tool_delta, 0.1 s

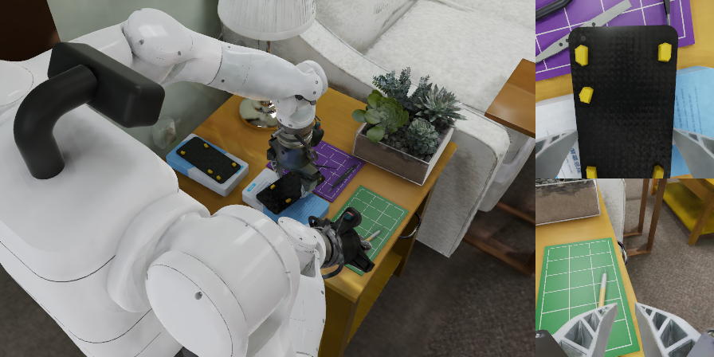R 196 983 642, 58 64 50, 65 0 -76, 22. L 59 1024 835, 0 100 -1, 67 -1 -74, 75. Camera 1089, 0 77 64, 100 0 0

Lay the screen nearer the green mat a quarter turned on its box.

R500500500500500500502 L501498510501500487493
